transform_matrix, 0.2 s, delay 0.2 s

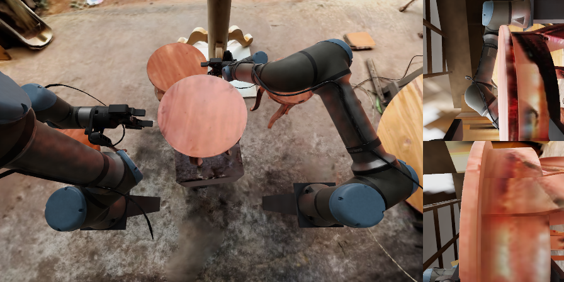R 672 50 553, -11 99 11, -3 11 -99, 75. L 281 208 819, -4 -100 -2, 0 2 -100, 87. Camera 16 6 1428, 29 -1 -96, -1 -100 0
right matrix: 0.993 -0.026 -0.112 0.672 0.115 0.110 0.987 0.050 -0.013 -0.994 0.112 0.553; gripper: 0.075
left matrix: -0.999 0.004 -0.037 0.281 0.037 0.016 -0.999 0.208 -0.003 -1.000 -0.016 0.819; gripper: 0.087

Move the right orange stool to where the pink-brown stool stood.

right matrix: 0.993 -0.016 -0.113 0.672 0.114 0.100 0.988 0.066 -0.005 -0.995 0.101 0.535; gripper: 0.034
left matrix: -0.999 0.004 -0.037 0.282 0.037 0.016 -0.999 0.208 -0.004 -1.000 -0.017 0.819; gripper: 0.088
